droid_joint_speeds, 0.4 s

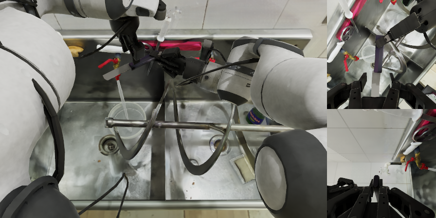R joints -11 8 13 -135 111 107 -57, 585 25 656, 43 90 0, 0 0 -100, 15. L joints 6 -2 -17 -107 -1 105 44, 544 94 712, 1 -1 -100, -83 -56 0, 55. Camera 73 3 1250, 47 -1 -88, -1 -100 0

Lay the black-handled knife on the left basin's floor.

[0.00, 0.00, 0.00, 0.00, 0.00, 0.00, 0.00, 1.00, -0.02, 0.04, -0.01, 0.05, 0.01, -0.04, -0.04, 0.37]
